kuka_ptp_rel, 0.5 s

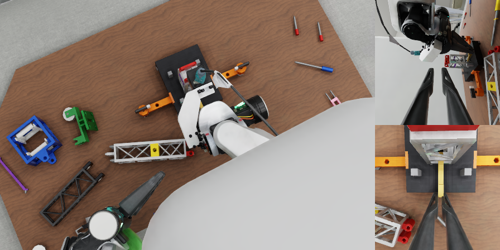R joints -20 2 28 6 2 -35 64, 284 -51 59, 50 -2 -87, -5 -100 -1, 5. L joints -13 42 -45 1 53 27 -37, 200 69 133, 32 -95 3, -1 -3 -100, 11. Camera 151 45 817, 15 -8 -99, -45 -89 0

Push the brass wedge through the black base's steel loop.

R: PTP_REL {A1 -1.02, A2 0.24, A3 -0.41, A4 1.36, A5 0.47, A6 0.33, A7 -0.42}
R: GRIP(2.8)
L: GRIP(10.9)
